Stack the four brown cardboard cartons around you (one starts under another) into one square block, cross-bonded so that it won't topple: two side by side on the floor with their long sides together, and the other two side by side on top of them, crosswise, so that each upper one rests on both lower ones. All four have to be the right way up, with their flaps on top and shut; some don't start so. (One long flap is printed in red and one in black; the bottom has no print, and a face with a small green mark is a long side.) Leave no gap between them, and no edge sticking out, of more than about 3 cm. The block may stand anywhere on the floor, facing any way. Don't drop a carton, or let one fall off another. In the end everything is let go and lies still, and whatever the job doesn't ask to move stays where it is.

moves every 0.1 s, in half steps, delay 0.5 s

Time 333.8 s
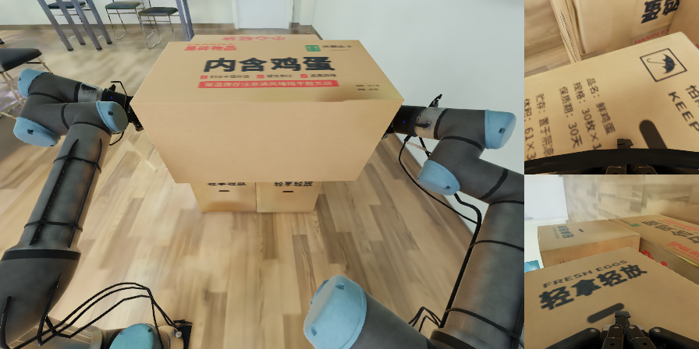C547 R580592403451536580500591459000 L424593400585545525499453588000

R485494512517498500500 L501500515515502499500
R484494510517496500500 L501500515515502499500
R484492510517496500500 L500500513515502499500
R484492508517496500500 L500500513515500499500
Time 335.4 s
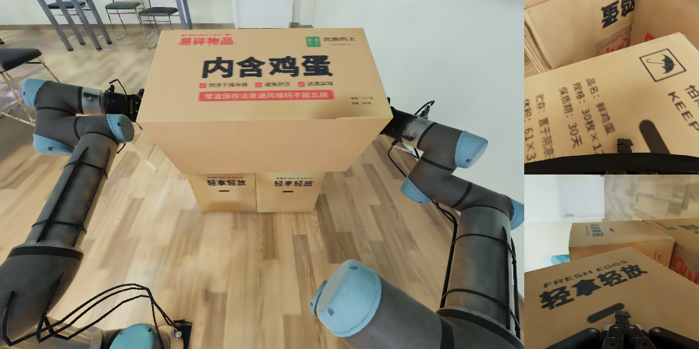C547 R578591409452516586500598482000 L422592406585538536498433575000

R486496503513496500500 L502502506511500500500
R485496501511496500500 L502502506508500499500
R485496501510496499500 L502502506508500499500
R485496499506498500500 L503502503
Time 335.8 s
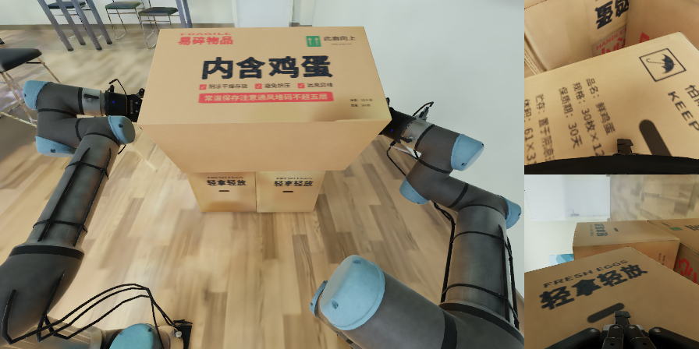C547 R578591410451513586500599485000 L422592407585537537499431572000

R486496496
R486496496
R486494496 L504502501
R486494496
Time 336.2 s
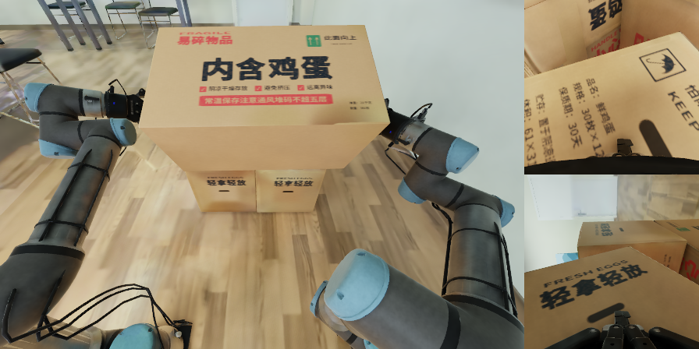C547 R578591411451509587500599489000 L422592408585536539499428569000

R488494496
R488494496 L504502499
R487494494 L504502499
R488494496504496499500 L502502499
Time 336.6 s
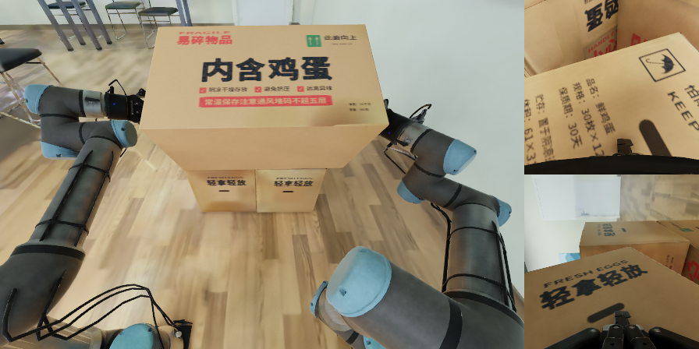C547 R578591411451508587500600491000 L422592408585535540498427568000

R488494496504496499500 L503502501502502499500
R489494498508496499500 L501502502504502501500
R487494500510496499500 L501502504506502500500
R487496500513496500500 L501502504511502500500
R488496502515496499500 L500502506513500500500
R487496505517496500500 L501502508517500500500
R487498505521496499500 L499502509519500500500
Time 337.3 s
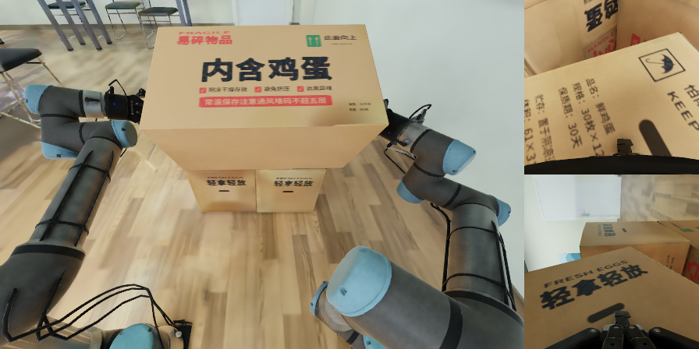C547 R578591411451507587500600491000 L422592408585535540498426568000

R487498505523498498500 L499502509522500501500
R487496505525498500500 L499502509523500500500
R487496505527498499500 L501504508525500500500
R487496507527498499500 L501504508525500500500
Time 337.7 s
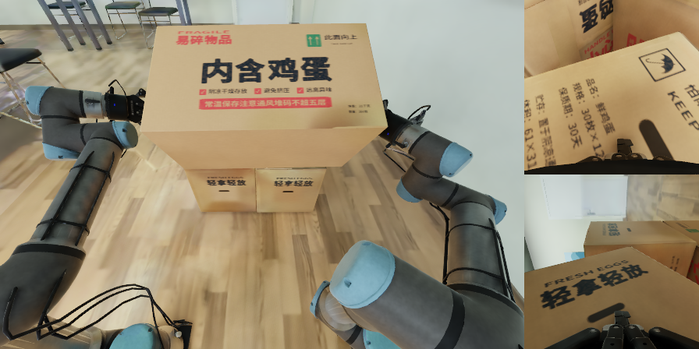C547 R578591412451503587500600496000 L422592409585533541499423564000

R487498507529498498500 L501504508528500501500
R487498507529498498500 L501504508528500501500
R487500505532498500500 L501506508528500501500
R487500505532496500500 L499506509530500500500
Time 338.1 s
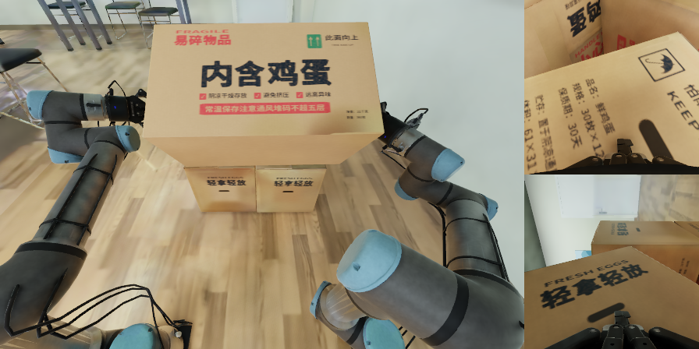C547 R577591413451495587499600505000 L421592410584530545499418557000

R487502505534496499500 L500506511532500501500
R486502507534496499500 L500508511532500501500
R486504507536498500500 L500508511534498501500
R486504509538498499500 L500510513536498500500
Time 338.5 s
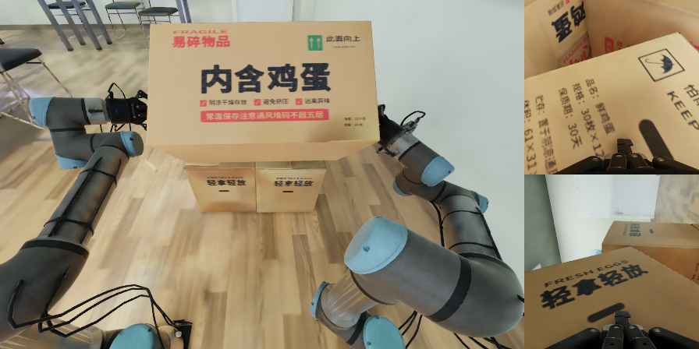C547 R577591414451485586500599517000 L421592411584525548499412547000

R486506509538498499500 L500510513536498500500
R486506509540498499500 L501512515537498502500
R487508511540498499500 L502514516537500502500
R487510511540498499500 L500514517537500502500
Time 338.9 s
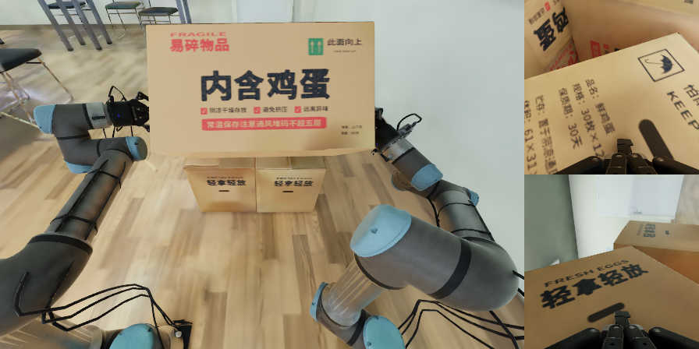C547 R577592416451474583499596530000 L421593413584519552500406535000

R488510513540498499500 L500516519539500501500
R488512513540498499500 L500516519538500499500
R486514515540498499500 L501518521538498499500
R486514515540498501500 L500518523538498499500
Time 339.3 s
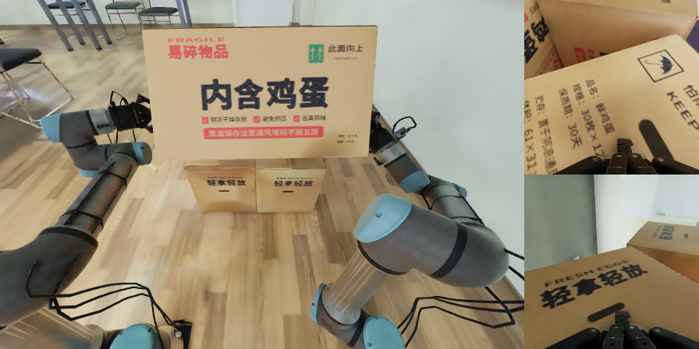C547 R576593417451461578499590544000 L420594414583511555500402520000

R485516518540500501500 L500518525539498501500
R486518520540500501500 L499520528539498501500
R485520522540500499500 L500522530539498501500
R485522524540500499500 L499524532539500501500
